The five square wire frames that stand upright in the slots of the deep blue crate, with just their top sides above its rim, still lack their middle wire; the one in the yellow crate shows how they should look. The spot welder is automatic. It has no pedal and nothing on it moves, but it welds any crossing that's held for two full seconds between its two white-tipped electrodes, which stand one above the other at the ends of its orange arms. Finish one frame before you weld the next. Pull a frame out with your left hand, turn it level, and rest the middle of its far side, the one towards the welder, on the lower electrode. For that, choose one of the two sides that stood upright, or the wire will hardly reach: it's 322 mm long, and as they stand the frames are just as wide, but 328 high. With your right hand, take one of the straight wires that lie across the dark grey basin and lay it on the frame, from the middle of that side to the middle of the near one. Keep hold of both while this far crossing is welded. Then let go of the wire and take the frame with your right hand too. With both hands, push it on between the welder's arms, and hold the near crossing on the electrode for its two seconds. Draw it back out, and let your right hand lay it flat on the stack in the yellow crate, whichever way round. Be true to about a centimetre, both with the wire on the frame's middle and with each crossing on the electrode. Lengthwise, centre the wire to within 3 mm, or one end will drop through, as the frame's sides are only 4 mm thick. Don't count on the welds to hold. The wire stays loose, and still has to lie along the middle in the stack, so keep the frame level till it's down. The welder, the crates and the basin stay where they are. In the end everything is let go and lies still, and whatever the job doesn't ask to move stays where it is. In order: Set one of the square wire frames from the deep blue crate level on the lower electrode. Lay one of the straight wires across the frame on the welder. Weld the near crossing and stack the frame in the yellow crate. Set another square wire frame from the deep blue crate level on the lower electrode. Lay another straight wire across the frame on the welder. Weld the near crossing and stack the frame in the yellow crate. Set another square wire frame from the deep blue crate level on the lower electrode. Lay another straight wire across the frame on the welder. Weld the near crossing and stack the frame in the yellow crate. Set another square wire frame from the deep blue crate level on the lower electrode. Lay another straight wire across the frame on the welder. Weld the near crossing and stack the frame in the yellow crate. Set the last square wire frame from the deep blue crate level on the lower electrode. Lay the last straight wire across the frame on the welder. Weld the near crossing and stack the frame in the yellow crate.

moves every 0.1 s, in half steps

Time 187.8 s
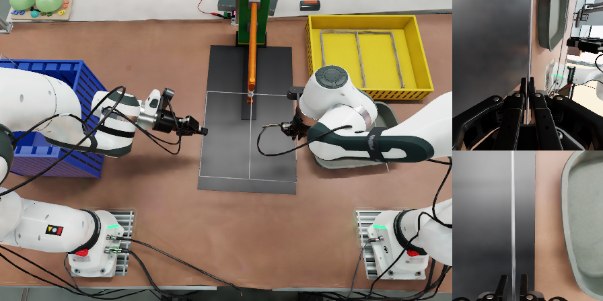C571 R550719343499600500600501494016e624585276 L472716348588547492547412497006e386588290

R502500500500498498484
hold
hold
hold
hold
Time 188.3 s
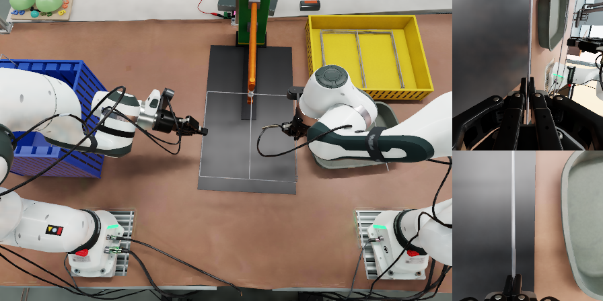C571 R550718343500600500600500494004e624585276 L472716348588547492547412497006e386588290

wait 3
R498498502 L512500502
R496496502 L524498503
R504488508498500496496 L548496505498498498494
R510480512496498496496 L568492509496498496494
